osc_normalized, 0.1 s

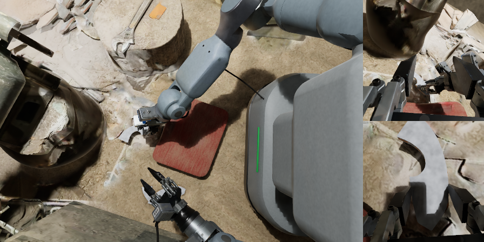R 476 -65 42, 44 23 -87, 28 -95 -11, 51. L 410 94 330, 74 -60 -31, -46 -78 42, 48. Camera 301 -15 1058, 2 -9 -100, -100 -5 -1

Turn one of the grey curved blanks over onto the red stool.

[-0.064, 0.035, 0.157, 0.208, 0.044, -0.032, 0.81, -0.016, -0.090, -0.017, -0.088, 0.041, -0.084, 0.06]
